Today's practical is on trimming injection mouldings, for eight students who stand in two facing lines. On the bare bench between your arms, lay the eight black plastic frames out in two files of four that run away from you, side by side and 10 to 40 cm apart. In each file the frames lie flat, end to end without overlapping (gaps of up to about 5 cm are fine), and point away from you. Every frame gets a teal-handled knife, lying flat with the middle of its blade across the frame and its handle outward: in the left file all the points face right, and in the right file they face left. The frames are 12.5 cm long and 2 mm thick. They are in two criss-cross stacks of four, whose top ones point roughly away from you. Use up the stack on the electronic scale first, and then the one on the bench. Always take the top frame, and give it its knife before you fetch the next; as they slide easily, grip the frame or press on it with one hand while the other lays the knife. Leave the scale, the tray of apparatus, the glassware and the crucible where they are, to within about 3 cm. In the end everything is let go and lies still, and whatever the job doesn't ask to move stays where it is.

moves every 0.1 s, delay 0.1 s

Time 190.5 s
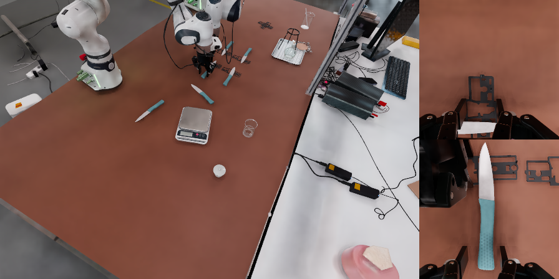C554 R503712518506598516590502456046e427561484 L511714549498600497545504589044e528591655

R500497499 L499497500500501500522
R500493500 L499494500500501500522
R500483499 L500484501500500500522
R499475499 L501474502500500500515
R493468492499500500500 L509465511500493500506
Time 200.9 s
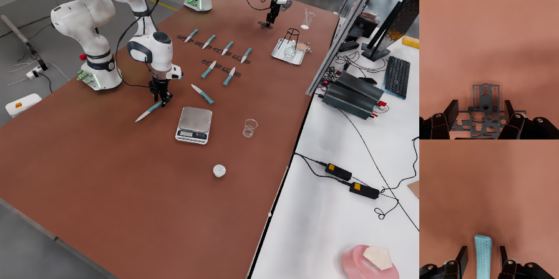C554 R447713456488599500578510438046e401548475 L627711675502600502436503423066e549562706

L507510494
L506507494
L506506495
L506506495
L506506495
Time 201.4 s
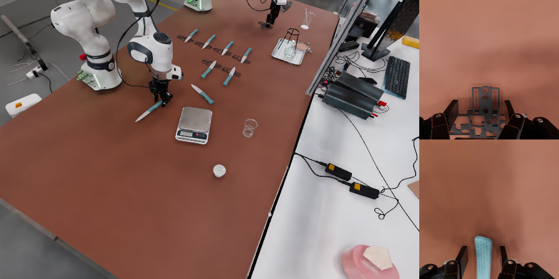C554 R447713456488599501578510438046e402548475 L627713675502600502436503423066e550563705

L505506496
L504505498
L502503501
L501501504
L500499504
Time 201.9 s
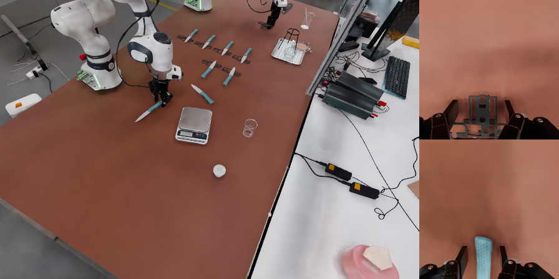C554 R447713456488599501578510438046e402548475 L629714673503600502437503422066e552565704

L499498503
L499497502
L498498501
L498498501
L498498501
L498498501
L498498501
R500499499500500500460 L498498501500501501460
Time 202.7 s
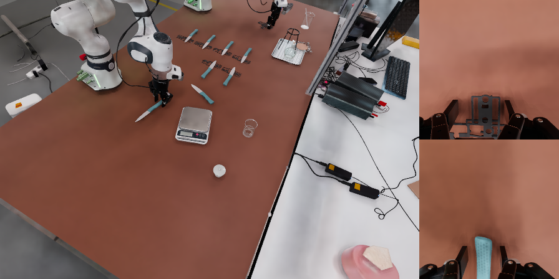C554 R447713456488599501578510438046e402548475 L629715674503600502438503422066e552565704

R500499499500500500460 L498498501500500500460
R500499500500500500460 L499497501500500500460
R500499500500500500467 L499499501500500500460
R500499500500500500477 L498500501500500500460
R499500500500500500478 L498501501500500500460
